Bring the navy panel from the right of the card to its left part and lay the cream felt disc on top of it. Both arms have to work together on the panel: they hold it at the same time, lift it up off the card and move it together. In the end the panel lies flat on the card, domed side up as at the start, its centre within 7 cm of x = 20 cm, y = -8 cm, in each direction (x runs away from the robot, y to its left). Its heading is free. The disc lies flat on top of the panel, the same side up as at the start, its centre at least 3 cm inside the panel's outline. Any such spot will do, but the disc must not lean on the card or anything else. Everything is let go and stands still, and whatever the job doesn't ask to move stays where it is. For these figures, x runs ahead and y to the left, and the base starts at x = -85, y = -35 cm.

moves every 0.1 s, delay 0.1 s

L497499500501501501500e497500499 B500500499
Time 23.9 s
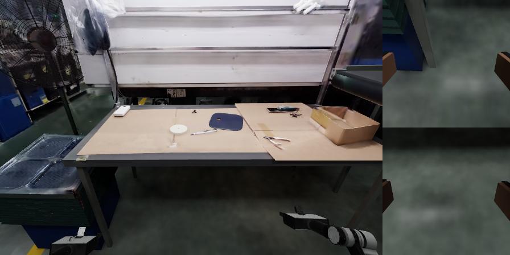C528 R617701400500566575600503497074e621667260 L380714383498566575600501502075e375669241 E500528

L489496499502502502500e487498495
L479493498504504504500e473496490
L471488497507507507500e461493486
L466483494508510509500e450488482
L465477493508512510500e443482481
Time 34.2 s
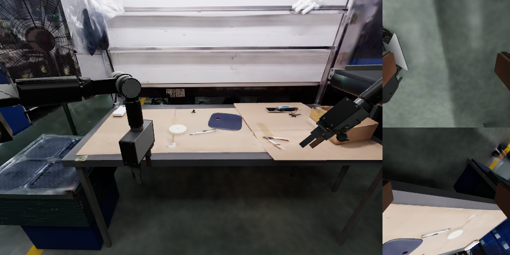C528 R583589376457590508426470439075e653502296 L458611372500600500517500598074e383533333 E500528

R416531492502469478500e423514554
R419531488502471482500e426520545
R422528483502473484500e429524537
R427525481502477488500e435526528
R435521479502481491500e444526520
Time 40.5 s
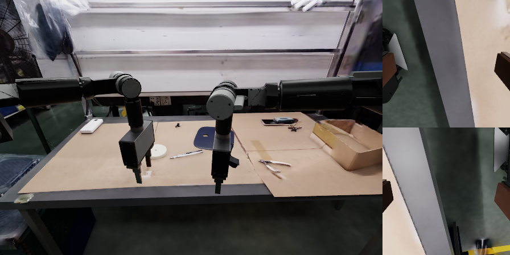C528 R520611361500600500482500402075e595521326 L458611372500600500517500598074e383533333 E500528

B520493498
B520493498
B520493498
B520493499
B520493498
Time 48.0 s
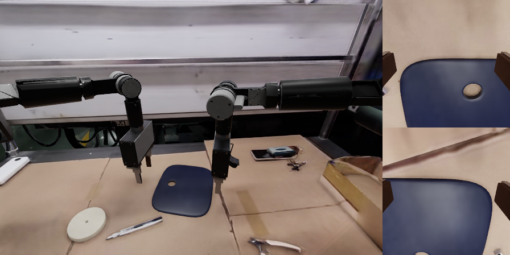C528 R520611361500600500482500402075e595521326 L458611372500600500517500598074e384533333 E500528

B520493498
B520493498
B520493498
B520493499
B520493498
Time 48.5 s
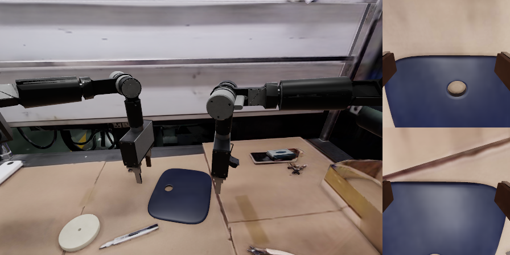C528 R520611361500600500482500402075e595521326 L458611372500600500517500598074e383533333 E500528

B520494498
B515495499
B510497499
B505498499
hold
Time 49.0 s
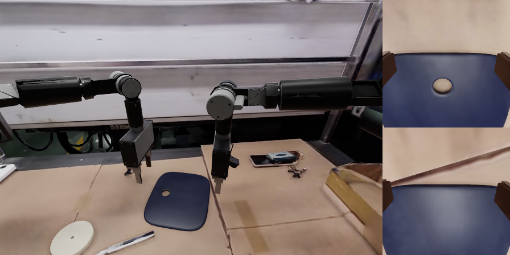C528 R520611361500600500482500402075e595521326 L458611372500600500517500598074e383533333 E500534

hold
hold
E500609
E500609
E500564
E500516
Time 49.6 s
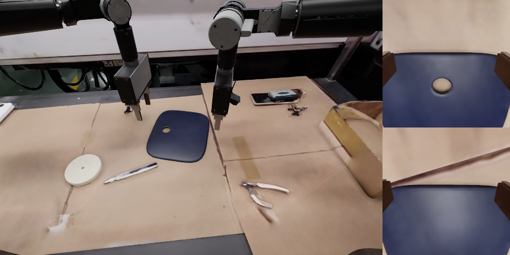C550 R520606358500600500482500402075e595516323 L457606369500600500517500599074e383529329 E500548

hold
hold
R500506500500500500472 L500506500500500500471
R499512500500499500472 L500512499500500500471
R499510499500500500489 L500509499500500500489
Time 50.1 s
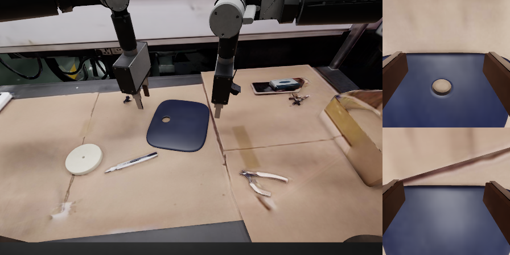C550 R520609358500600500482500402050e595517323 L457609369500600500517500598049e383529330 E500550

R499509499 L500509499
R499511499 L499512499
R499510499e501511506 L499510499
R499509499e502512506 L500509499
R499510499 L500509500
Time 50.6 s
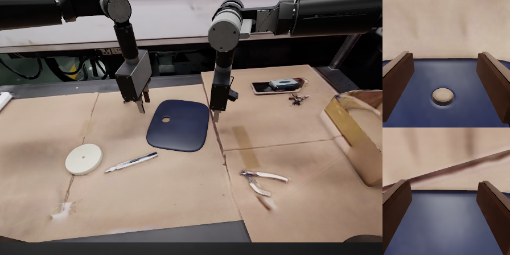C550 R519614358500600501482501402047e594521325 L457614368500600500518500598047e382532331 E500550

R499509500499499500500 L499508500
R499507500 L499507499
R499506499 L500507499
R500506499 L500506500
R500506500 L500506500
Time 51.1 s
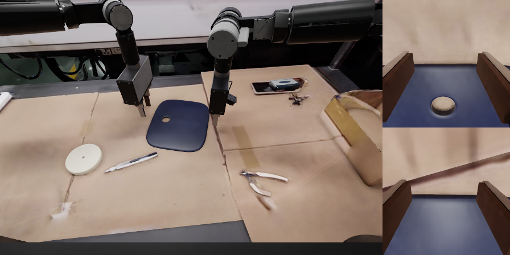C550 R518618358500600500483500401047e594524327 L457618368500600500518500598047e382534331 E500550

R499505500 L500505499
R499505499 L500504499
R500504500e503509504 L500504500
R500503500e504509504 L499504500
R499504499 L499503500
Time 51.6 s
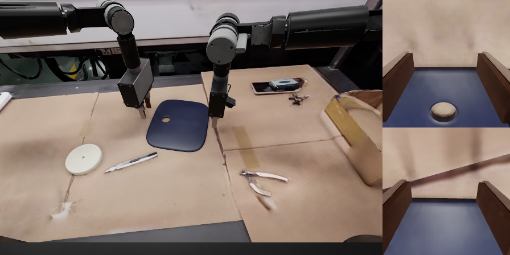C550 R518620358500600500483500401047e594526328 L457620368500600500518500598047e382535331 E500550

R500503500 L500503500
R500503500 L500503500
R500503500 L500503500
R500502500 L500503499
R500502500 L500503499
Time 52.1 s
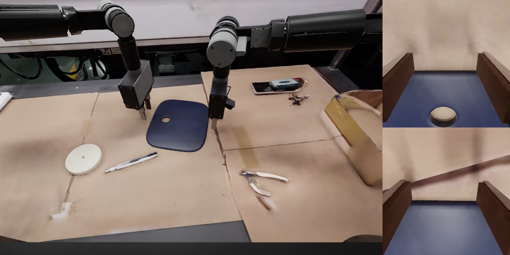C550 R518621358500600500483500401047e594528328 L457621368500600500518500598047e382536332 E500550

R500503500e503507503 L500502500
R499503499e503508504 L500502500
R499503499 L500503500
R500503500 L500503500
R500502500 L500503500
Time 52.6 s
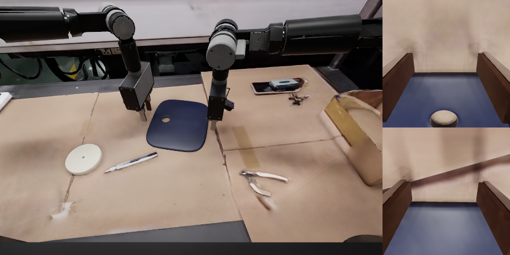C550 R517623357500600500483500401047e595530329 L457623368500600500518500598047e382536332 E500550

R500502500 L499502500
R500503500 L499502500
hold
hold
Re503504502
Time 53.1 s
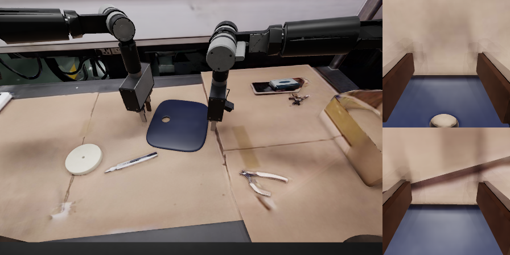C550 R517623357500600500483500401047e595531329 L457623368500600500518500598047e382536332 E500550

Re503504502
hold
hold
hold
hold
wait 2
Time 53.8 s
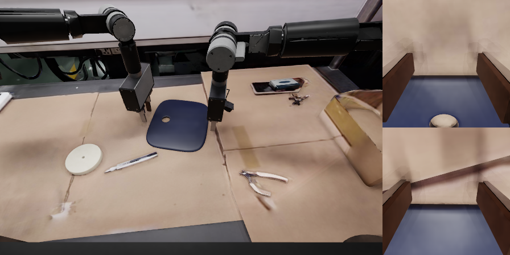C550 R517624357500600500483500401047e595531330 L457624368500600500517500598047e382537332 E500550

R501501500 L501502500
R501502500 L501503500
R500503500 L500503499
R500502500 L500502499
L500502500
R500501500 L500502500
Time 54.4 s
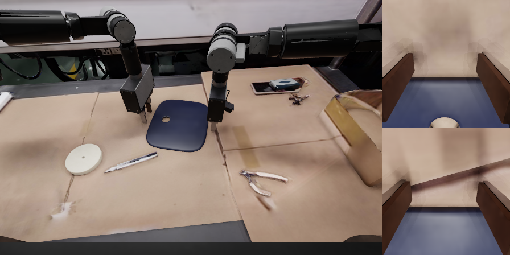C550 R518624357500600500483500401047e595532330 L457625368500600500517500598047e382537332 E500550

L500502500
Re503506502 L500502500
R500501500e503507503 L500502500
L500503500
L500503500
